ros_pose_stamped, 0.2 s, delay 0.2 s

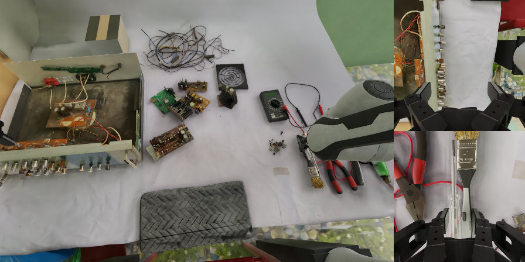R 384 -406 33, -2 -1 -100, -2 100 0, 33. L 321 410 299, -4 2 -100, -100 -2 4, 85. Camera 155 14 723, 43 -4 -90, -9 -100 0
right_pose: {position: {x: 0.3844, y: -0.4064, z: 0.0326}, orientation: {x: 0.009, y: -1.000, z: 0.002, w: 0.011}}
right_gripper: {position: 0.0335}
left_pose: {position: {x: 0.3210, y: 0.4104, z: 0.2989}, orientation: {x: 0.715, y: -0.699, z: -0.022, w: 0.009}}
left_gripper: {position: 0.0850}

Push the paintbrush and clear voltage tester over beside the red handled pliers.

right_pose: {position: {x: 0.3809, y: -0.4059, z: 0.0369}, orientation: {x: 0.005, y: -1.000, z: 0.003, w: 0.002}}
right_gripper: {position: 0.0000}
